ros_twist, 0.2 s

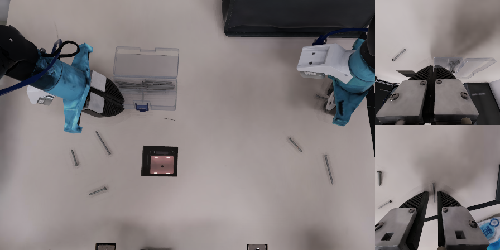R 363 -309 16, -2 0 -100, 94 -35 -2, 20. L 349 122 27, -3 -52 -85, 100 -4 -1, 2. Camera 119 -29 692, 27 1 -96, 0 -100 -1

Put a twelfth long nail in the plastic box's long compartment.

right_twist: {linear: {x: 0.000, y: 0.000, z: 0.000}, angular: {x: 0.00, y: 0.02, z: -0.01}}
right_gripper: {position: 0.013}
left_twist: {linear: {x: 0.000, y: 0.000, z: 0.000}, angular: {x: 0.00, y: 0.00, z: 0.00}}
left_gripper: {position: 0.000}
